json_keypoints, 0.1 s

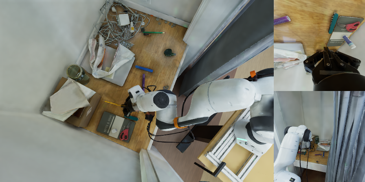R 629 393 111, 41 34 -85, -48 87 11, 6. Camera 498 421 1102, 13 -14 -98, -73 -68 0
{"arm": {"points": [580.4, 352.7, 212.6, 635.6, 381.5, 109.1, 622.9, 404.4, 112.1]}}

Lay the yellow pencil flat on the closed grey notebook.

{"arm": {"points": [558.9, 388.3, 200.0, 606.2, 421.0, 94.3, 593.9, 436.7, 95.5]}}
